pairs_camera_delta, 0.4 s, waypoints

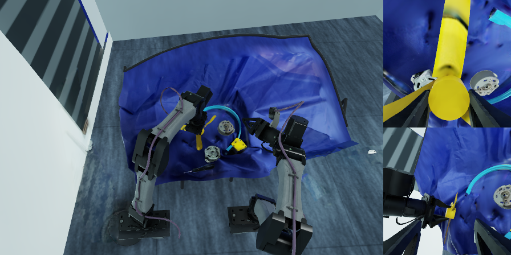R 222 -19 836, -61 -46 65, 61 24 75, 58. L 28 6 978, 11 40 91, 34 -87 35, 40. Camera 992, -1 -51 -86

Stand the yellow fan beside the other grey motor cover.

R: position x=+3 y=-2 z=-1 rotation rx=-0.1 ry=+0.1 rz=+0.7 | L: position x=-13 y=+22 z=+32 rotation rx=+1.4 ry=-20.3 rz=+13.7 grip=-5
